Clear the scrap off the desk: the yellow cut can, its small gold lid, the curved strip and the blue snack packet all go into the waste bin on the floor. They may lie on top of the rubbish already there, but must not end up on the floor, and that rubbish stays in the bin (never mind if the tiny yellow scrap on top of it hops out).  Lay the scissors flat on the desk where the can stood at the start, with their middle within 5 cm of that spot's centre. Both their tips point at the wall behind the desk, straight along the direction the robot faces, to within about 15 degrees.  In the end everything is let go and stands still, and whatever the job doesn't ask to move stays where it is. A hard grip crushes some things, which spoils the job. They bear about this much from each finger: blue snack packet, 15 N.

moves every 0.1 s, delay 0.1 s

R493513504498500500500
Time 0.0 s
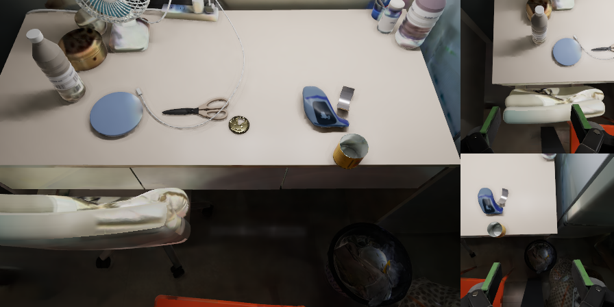C562 R614579317500587549600499502090e601537167 L391578317499586550600501501090e412537166

R486526507495500500500
R481533510494500500500
R476539515493501500500
R473540517493501501500
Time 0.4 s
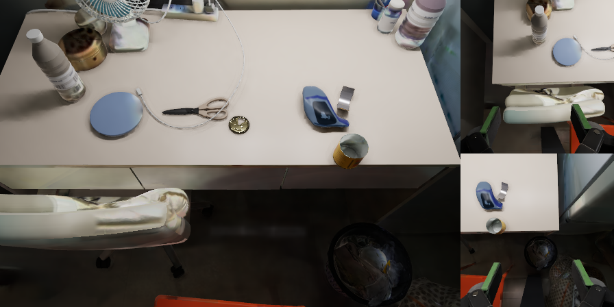C562 R611587318500590545600499503090e601535169 L391578317499586550600501501090e412537166

R472542518492501501500
R477531515494501501500
R477531515494501501500
R476533516494501502500
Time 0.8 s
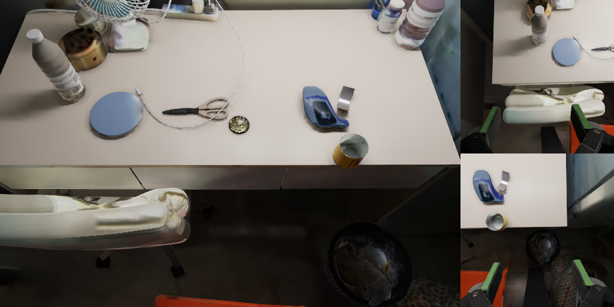C562 R605598321501593538600498503090e602528177 L391578317499586550600501501090e412537166

R473537516493501502500
R477530514494501502500
R476533514494502501500
R475534515494502501500
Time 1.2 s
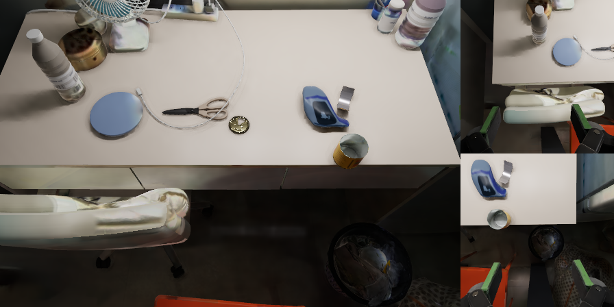C562 R600608323500595532600499503090e602521186 L391578317499586550600501501090e412537166

R472537517493502501500
R476529515494501501500
R476531516494501502500
R475532518493501502500
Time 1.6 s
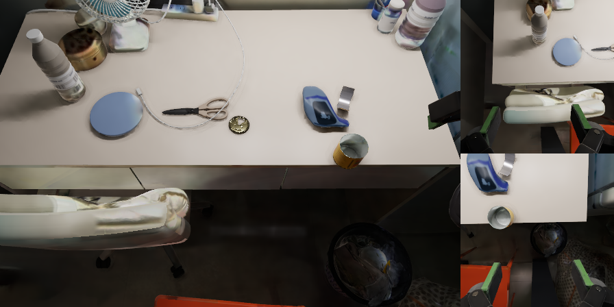C562 R594618325501597526600498502090e601516197 L391578317499586550600501501090e412537166

R472536519493502502500
R476529517494502502500
R474532518494502502500
R474534518493502502500
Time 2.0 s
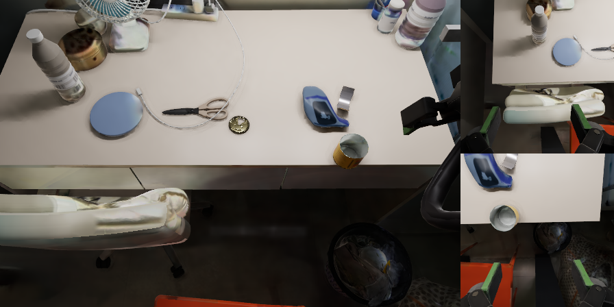C562 R589628328501598519600499502090e600512211 L391578317499586550600501501090e412537166

R471538519493502501500
R475531516494501501500
R474533517494501501500
R474535518493501502500
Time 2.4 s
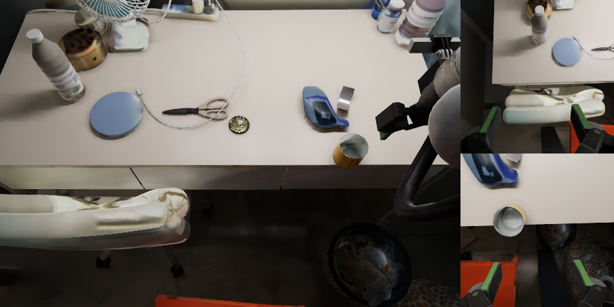C562 R583638331501599513600499502090e598510225 L391578317499586550600501501090e412537166

R473536518493502501500
R476531516494502501500
R477529516495502501500
R480525515496501501500
